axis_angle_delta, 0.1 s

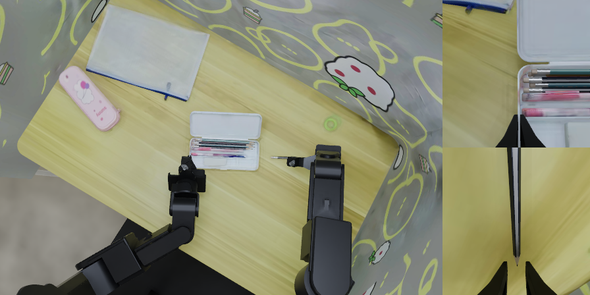R 632 -170 22, 29 -11 -95, 85 48 21, 16. L 425 166 24, 69 40 -60, 49 -87 -2, 2. Camera 395 41 1278, 9 5 -99, 53 -85 0

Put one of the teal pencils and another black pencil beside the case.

right position: -0.7 2.2 1.5; rotation: 0.98 0.02 0.22 0.2; gripper: 1.8
left position: -0.1 0.0 -0.2; rotation: -0.02 0.99 -0.11 0.6; gripper: 0.0
